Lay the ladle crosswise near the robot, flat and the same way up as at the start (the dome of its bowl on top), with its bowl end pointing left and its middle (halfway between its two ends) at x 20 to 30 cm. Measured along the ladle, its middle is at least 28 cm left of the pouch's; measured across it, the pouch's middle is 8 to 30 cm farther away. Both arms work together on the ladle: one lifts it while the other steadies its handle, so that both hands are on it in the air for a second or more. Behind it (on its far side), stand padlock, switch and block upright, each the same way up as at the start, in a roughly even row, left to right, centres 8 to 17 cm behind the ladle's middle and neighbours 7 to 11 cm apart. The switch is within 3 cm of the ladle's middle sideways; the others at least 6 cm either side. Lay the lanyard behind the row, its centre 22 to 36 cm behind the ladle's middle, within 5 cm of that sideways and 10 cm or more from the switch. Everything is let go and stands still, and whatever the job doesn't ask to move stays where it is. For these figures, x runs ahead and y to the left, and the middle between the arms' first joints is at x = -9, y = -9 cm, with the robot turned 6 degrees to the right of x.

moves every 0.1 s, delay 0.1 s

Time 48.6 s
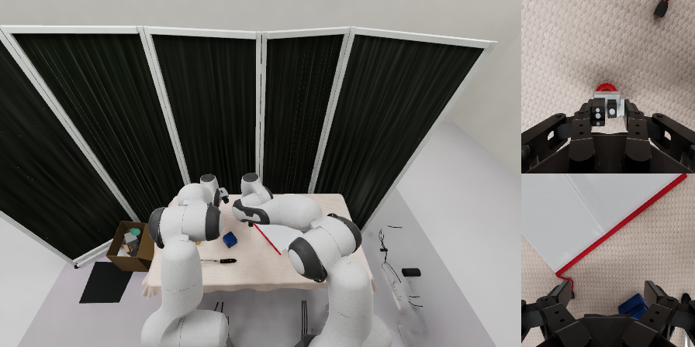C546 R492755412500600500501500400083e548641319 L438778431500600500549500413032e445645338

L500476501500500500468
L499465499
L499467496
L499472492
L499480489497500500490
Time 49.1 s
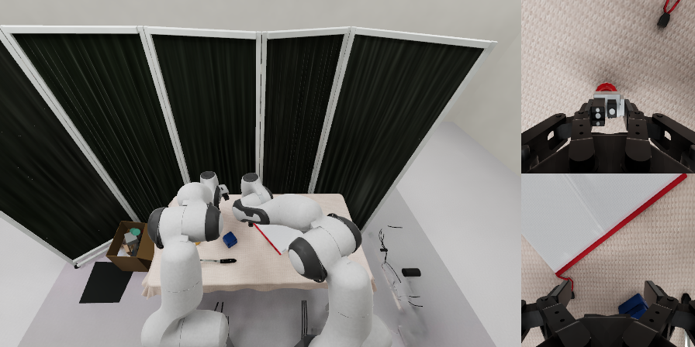C546 R492755412500600500501500400083e548641319 L439773435500600503549502413032e445644337

L498487488497500500490
L498491488496500500490
L498492490
L498493492
L498495495
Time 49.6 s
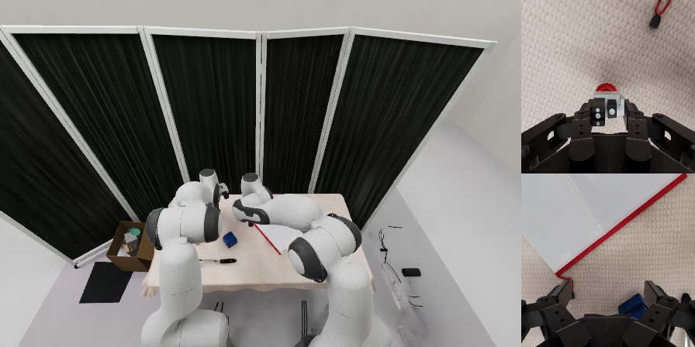C546 R492755412500600500501500400083e548641319 L439770433501600500549500413032e445642335

L498498496
L498500497
L499501499
hold
hold
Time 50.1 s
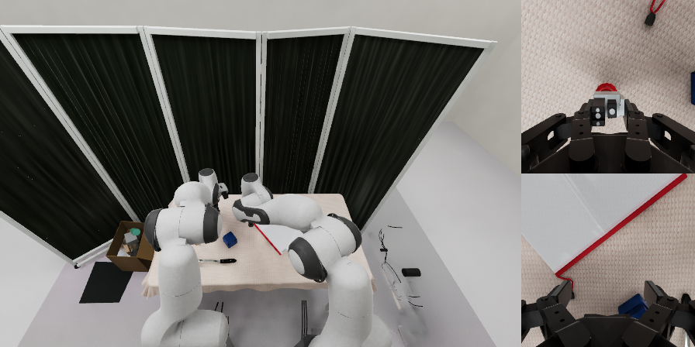C546 R492755412500600500501500400083e548641319 L438769431501600499549499413032e445641334

L499501502
L499501502
L499501502
L500501502
L500501502
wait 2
R512503505500500498500 L500502490
R524507510500501497500 L500504478
R536511516500501495500 L499505465
R542514519499501494500 L499503456
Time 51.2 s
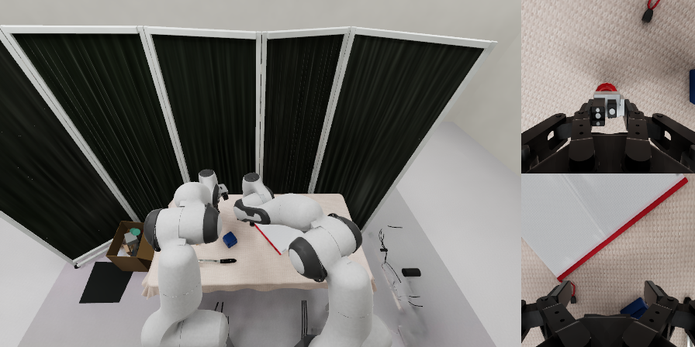C546 R495755413501600501500501400083e548641319 L438770429500600498549498413032e445640333

R543516521499500494500 L499501452
R543518521498500494500 L499498450
R541519522498500495500 L499497450
R540518524498500495500 L499497450
R539518526499500495500 L499498450
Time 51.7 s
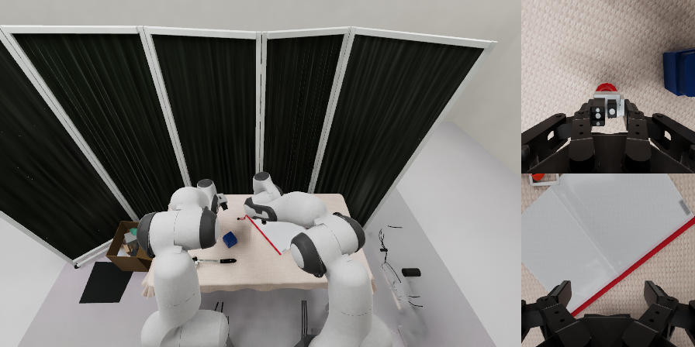C546 R512760419508600500497501400083e550642322 L439773414500600497549498413032e445635326

R539517527499499494500 L499499450
R539518527499499494500 L498502451
R538518528498499494500 L498505453
R539518528498500494500 L498512465
R539518528498500494500 L498518476
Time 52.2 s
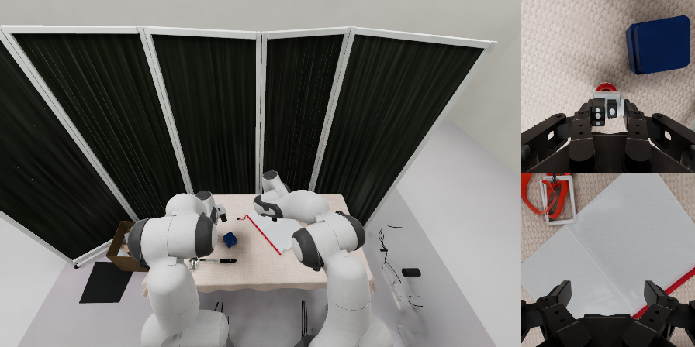C546 R529765428515599501496501400083e553647327 L439775396501600498549498413032e445630318

R540518527498500494500 L498514488
R541518527497500494500 L498509496
R541518526497500494500 L499505501
R541518526497500493500 L499503502
R529514521497500495500 L499503501
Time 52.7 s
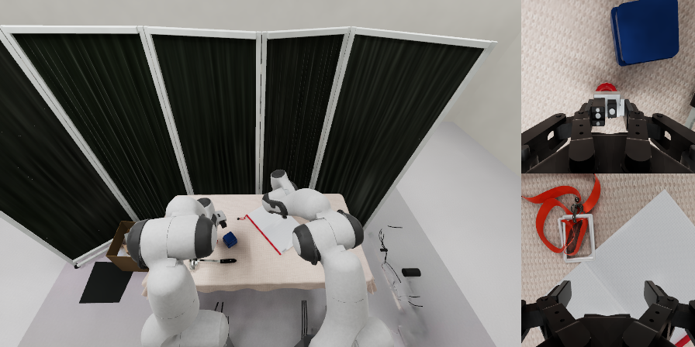C546 R545770436521598501494502400083e554652333 L439778393500600499549499413032e445630317

R526513519497500495500 L499503500
R523512518497500495500 L499503500
R523511517497499495500 L499503499
R517509514497499496500 L500503499
R516509513497499497500 L500503499
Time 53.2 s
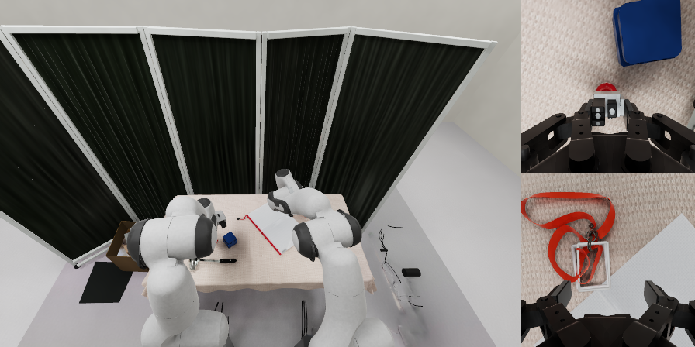C546 R553773440525597500493502400083e556656336 L439778393500600500549500413032e445630318

R514508512497499497500 L500503499
R514508511497499497500 L500503499
R513508511497500497500 L500502499
R512508510497500497500 L500502499
R511507509497500498500 L500502499
